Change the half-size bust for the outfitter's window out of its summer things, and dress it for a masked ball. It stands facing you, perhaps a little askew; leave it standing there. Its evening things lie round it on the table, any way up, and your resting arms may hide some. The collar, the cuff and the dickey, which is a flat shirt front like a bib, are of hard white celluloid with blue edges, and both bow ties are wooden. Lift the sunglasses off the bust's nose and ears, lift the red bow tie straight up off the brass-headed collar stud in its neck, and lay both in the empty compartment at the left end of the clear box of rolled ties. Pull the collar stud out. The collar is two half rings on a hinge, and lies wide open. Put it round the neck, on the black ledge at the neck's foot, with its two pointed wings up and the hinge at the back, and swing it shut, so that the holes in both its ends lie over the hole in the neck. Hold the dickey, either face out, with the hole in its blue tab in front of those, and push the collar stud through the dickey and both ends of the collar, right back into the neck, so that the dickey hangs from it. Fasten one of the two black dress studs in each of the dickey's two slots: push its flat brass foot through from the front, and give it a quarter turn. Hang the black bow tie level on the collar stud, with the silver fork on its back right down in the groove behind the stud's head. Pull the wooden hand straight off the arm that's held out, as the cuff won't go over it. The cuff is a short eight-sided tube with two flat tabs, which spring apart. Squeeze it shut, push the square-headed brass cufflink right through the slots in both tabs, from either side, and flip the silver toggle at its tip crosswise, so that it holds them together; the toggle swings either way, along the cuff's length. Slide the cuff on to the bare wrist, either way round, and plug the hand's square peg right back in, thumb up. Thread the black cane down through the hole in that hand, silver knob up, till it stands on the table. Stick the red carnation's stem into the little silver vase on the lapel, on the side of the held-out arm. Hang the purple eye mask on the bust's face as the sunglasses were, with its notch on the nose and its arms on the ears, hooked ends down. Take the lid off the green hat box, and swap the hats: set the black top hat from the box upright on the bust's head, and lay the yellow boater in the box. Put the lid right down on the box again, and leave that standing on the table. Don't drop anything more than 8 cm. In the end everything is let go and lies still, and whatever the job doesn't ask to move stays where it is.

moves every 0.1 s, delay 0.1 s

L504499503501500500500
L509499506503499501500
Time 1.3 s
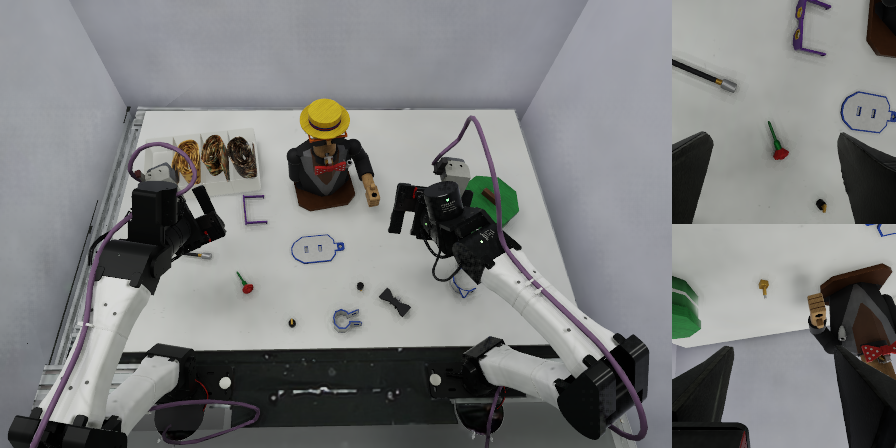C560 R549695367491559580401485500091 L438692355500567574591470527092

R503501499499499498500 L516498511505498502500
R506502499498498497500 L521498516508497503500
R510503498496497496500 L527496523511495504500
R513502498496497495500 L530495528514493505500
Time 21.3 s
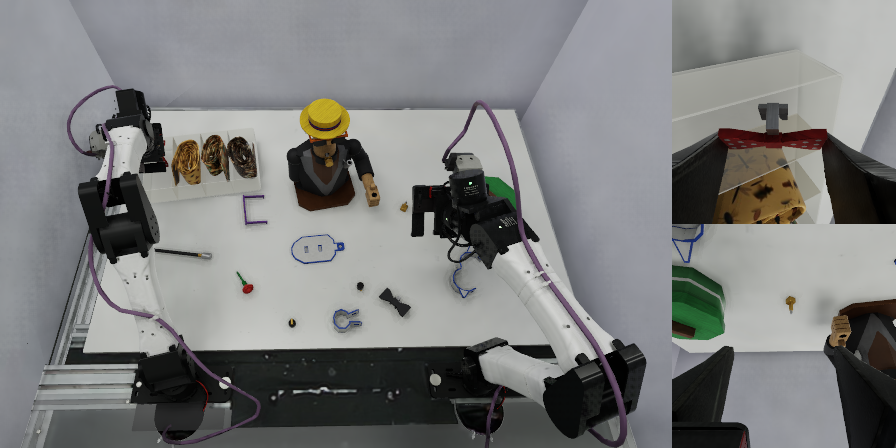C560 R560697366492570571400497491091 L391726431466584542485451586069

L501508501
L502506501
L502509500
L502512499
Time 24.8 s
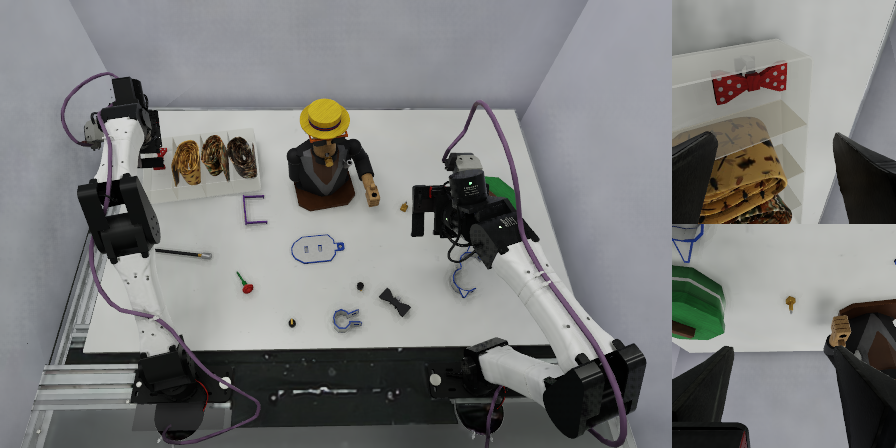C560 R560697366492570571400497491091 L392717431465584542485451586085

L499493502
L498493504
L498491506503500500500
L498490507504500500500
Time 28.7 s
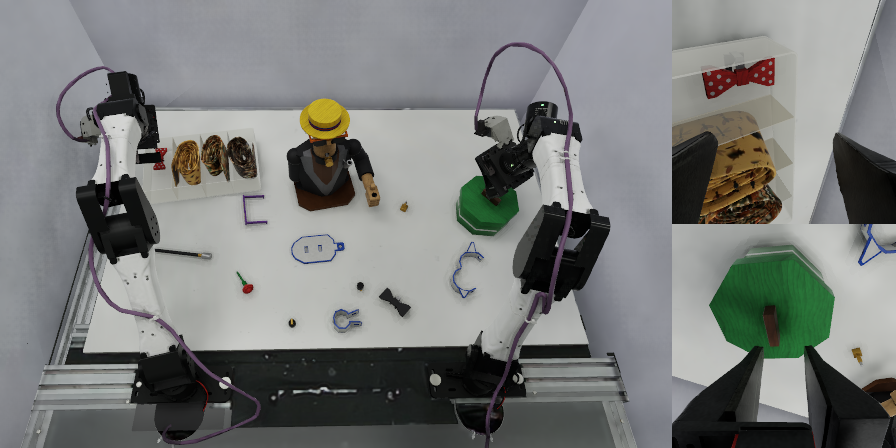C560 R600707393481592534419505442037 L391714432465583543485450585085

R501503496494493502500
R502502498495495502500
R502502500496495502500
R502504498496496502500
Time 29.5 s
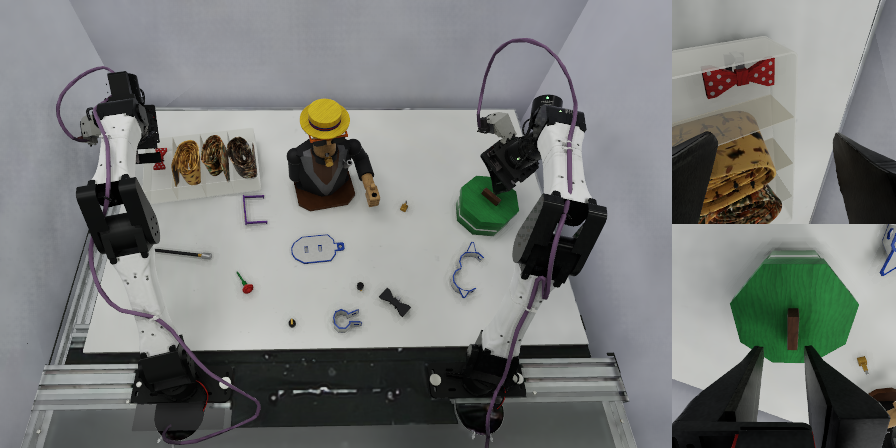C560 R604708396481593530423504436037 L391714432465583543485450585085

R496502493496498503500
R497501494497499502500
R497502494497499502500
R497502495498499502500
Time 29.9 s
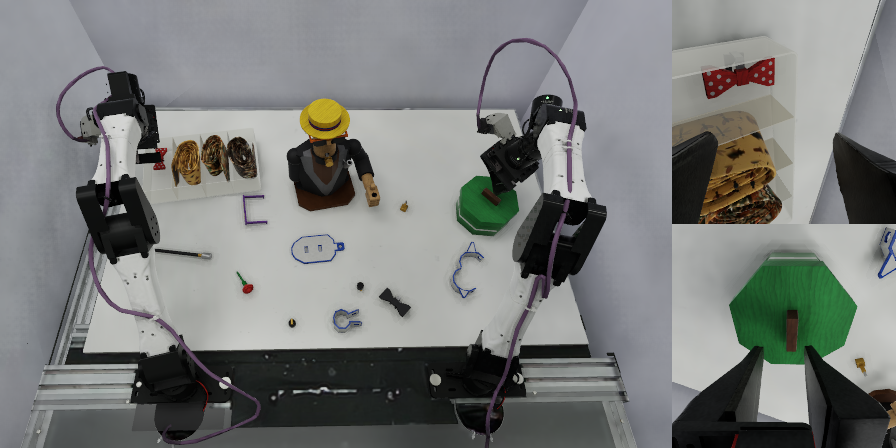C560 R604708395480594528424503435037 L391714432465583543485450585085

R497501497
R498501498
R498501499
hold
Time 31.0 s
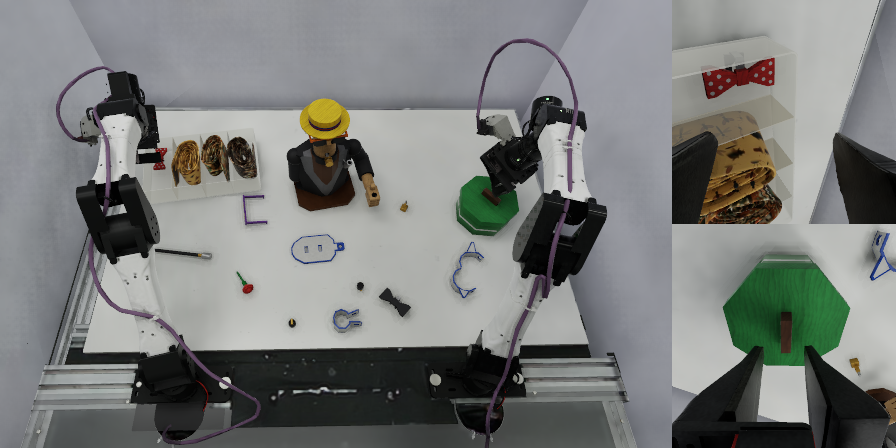C560 R603709394478594527424501435037 L391714432465583543485450585085

R494518507
R494518507
R493516508
R493515507
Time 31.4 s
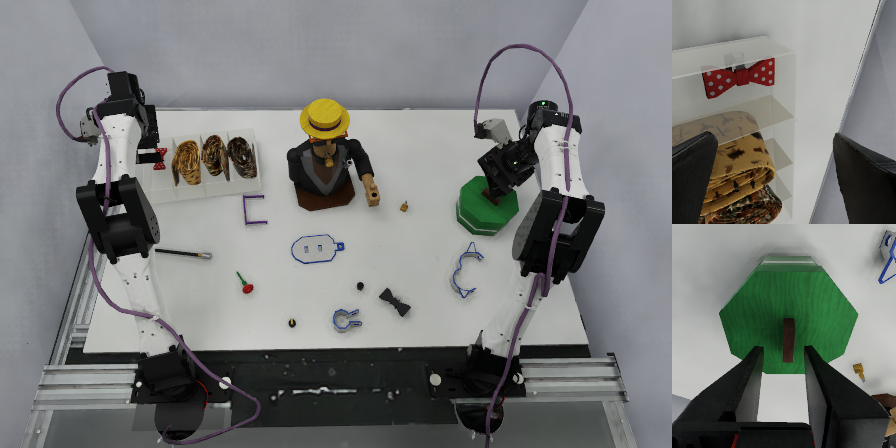C560 R603713395478594526424501434037 L391714432465583543485450585085

R493514506
R494514506
R494514505
R494514505
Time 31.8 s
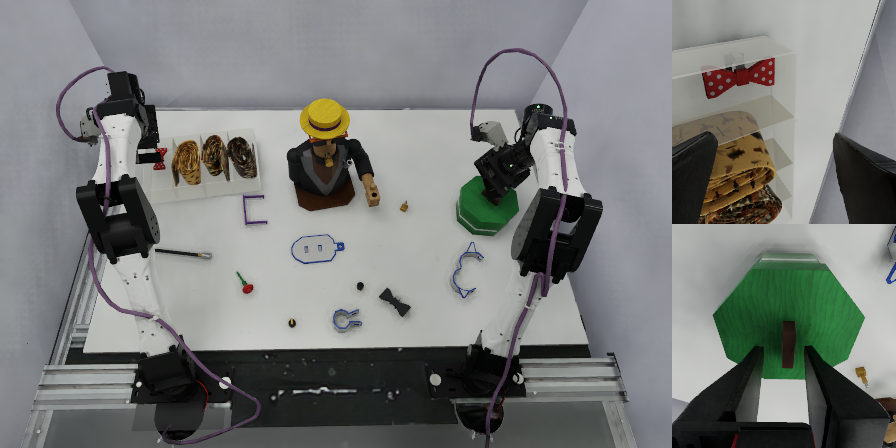C560 R602716396478594526425501434037 L391714432465583543485450585085

R494512504
R495509503
R495507502500501500500
R495506502
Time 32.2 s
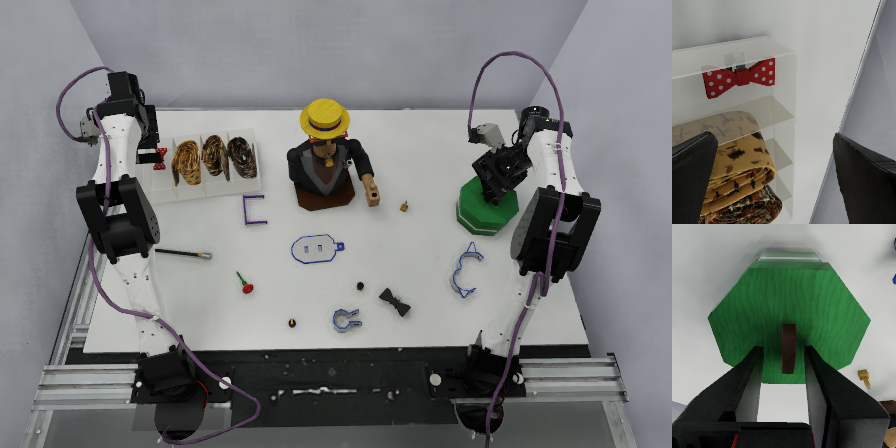C560 R602718397478594527425501434037 L391714432465583543485450585085

R495505501
R495505501
R495505501
R496504501499501500464
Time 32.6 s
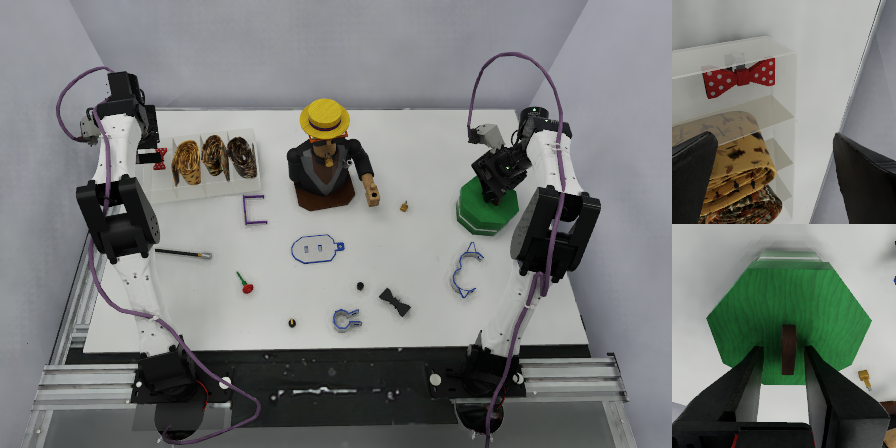C560 R601719397478594527425501434037 L391714432465583543485450585085

R498502502500501500464
R500501501500501500477
R501501501500501500490
R501501500500500500490
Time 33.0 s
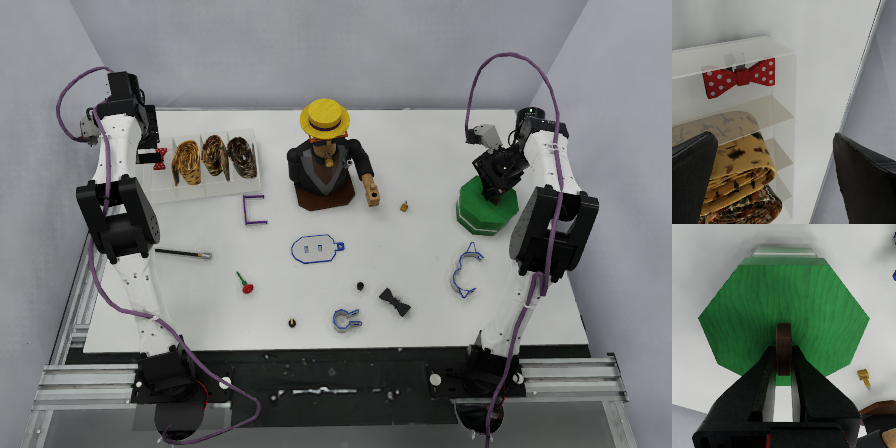C560 R600719397478594527424500435012 L391714432465583543485450585085

R501501500500500500490
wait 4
R501498499
R500495499499500500490
R500490498
R500485498
R500479499
R501473500
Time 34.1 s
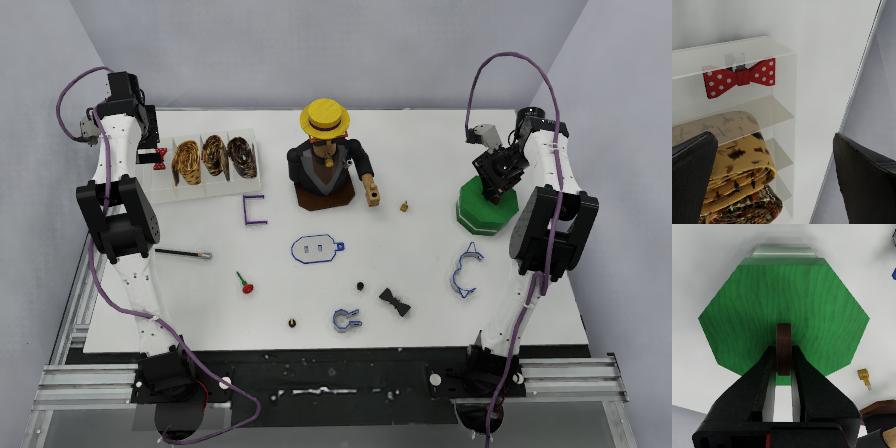C560 R600719397477594526424500435012 L392714432466583543485450585085

R500475500
R500480499
R499486497
R500489496
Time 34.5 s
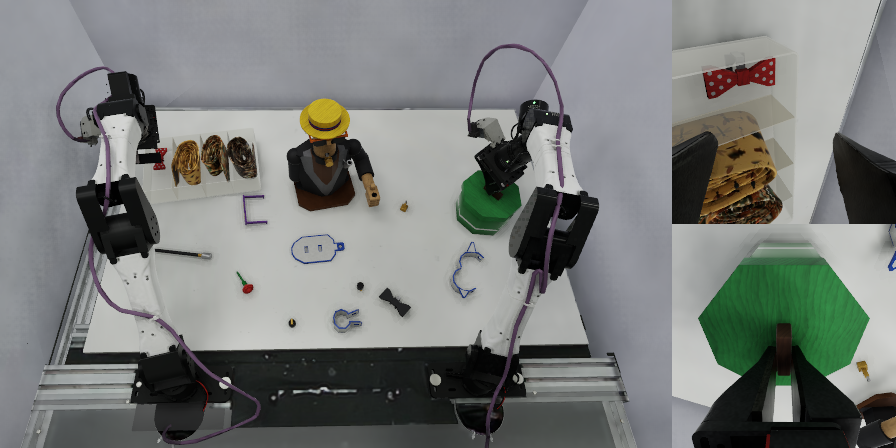C560 R601715398477594526424500435012 L392714432466583543485450585085

R500489497
R500489498
R500490499
R500492499
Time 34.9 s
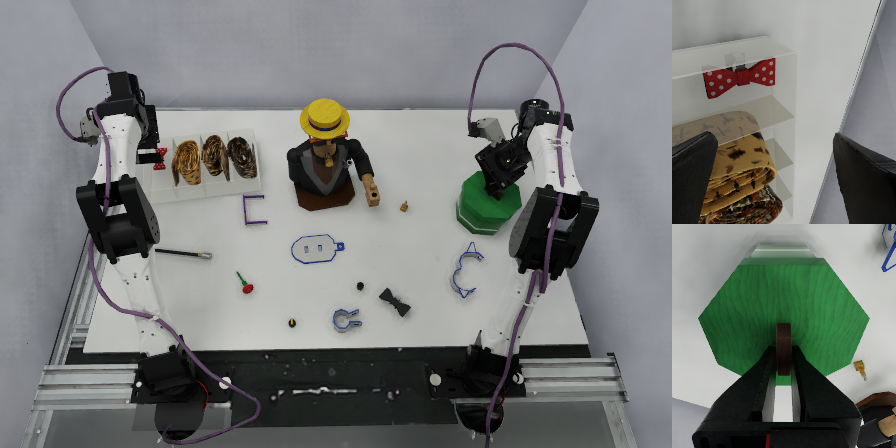C560 R600714397477594525424499435012 L392714432466583543485450585085

R500495499
R500497499
R501497500
R501497501
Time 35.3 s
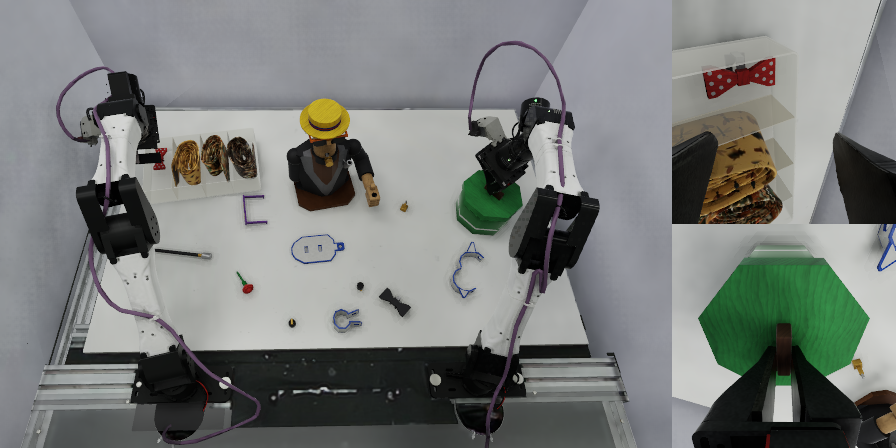C560 R600713397477594525424499435012 L392714432466583543485450585085

R501497501
R500497501
R500498501
R501498501
R501498501
R501498501
R500498501
R502496497502500499490
R504494493
R506491485
R507491478
R511491468500501500490
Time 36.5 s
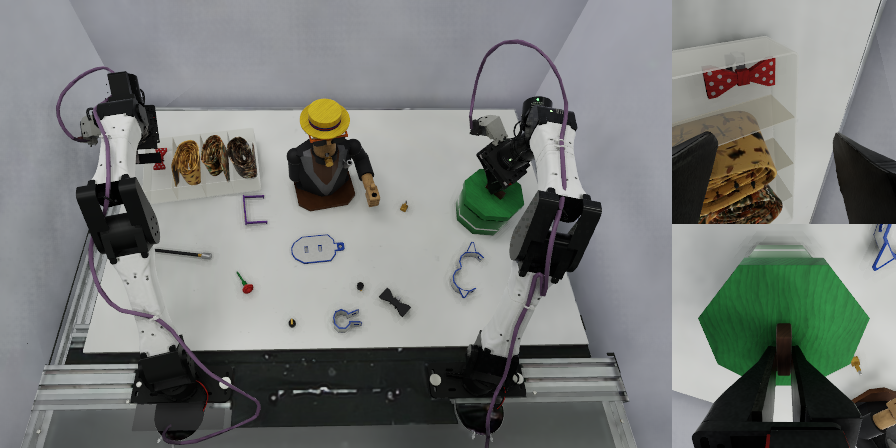C560 R600710395478594527424500435012 L391714432466583543485450585085

R513490461500502500490
R511493466
R512496464499502500490
R513502462499502501490
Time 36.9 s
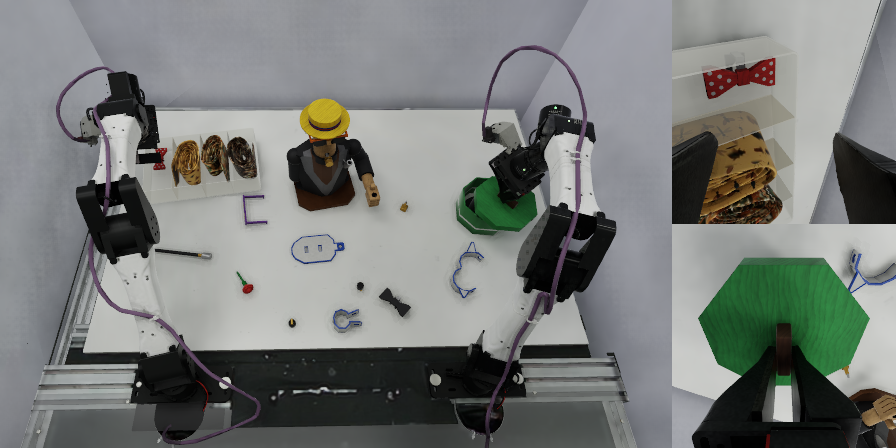C560 R604705386480593529422503437012 L391714432466583543485450585085

R513508458497502501490
R518512459498503501490
R519515463500503501490
R519520465
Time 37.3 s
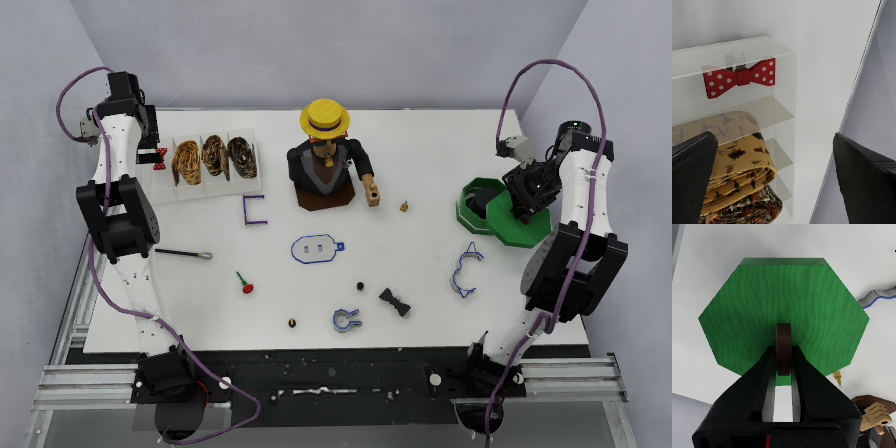C560 R609705374482594529420503441012 L391714432466583543485450585085

R520528470501502501490
R519533475502502501490
R516533482502502501490
R514537490502502501490
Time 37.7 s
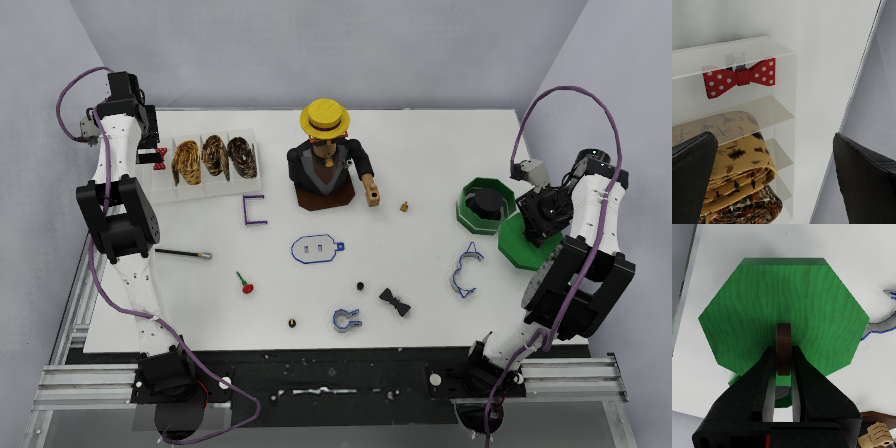C560 R616711362484594529417502445012 L391714432466583543485450585085

R512538499
R509538501502501502490
R508536502
R506534502500501503490
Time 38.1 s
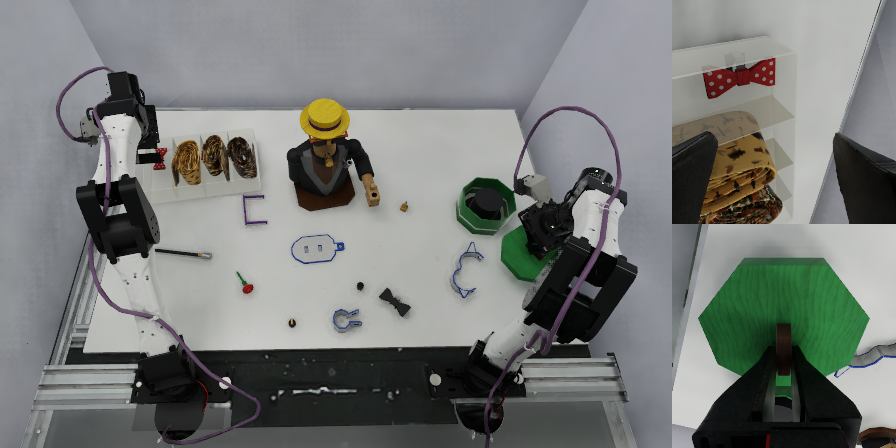C560 R619719360486594531415504447012 L391714432466583543485450585085

R503533501499501504490
R500531499498500504490
R498528498498500504490
R497525497498500504490
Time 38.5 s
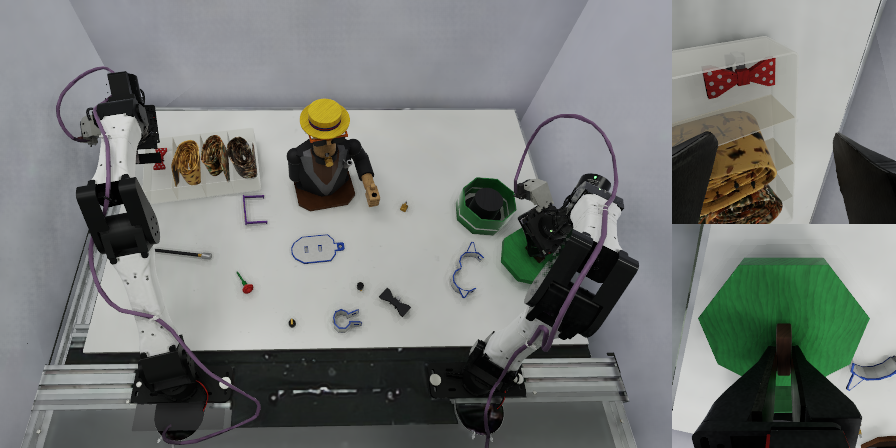C560 R621724361487594532415505448012 L391714432466583543485450585085

R496525496498500505490
R496525495498500505490
R495526494497500505490
R494527493497500505490
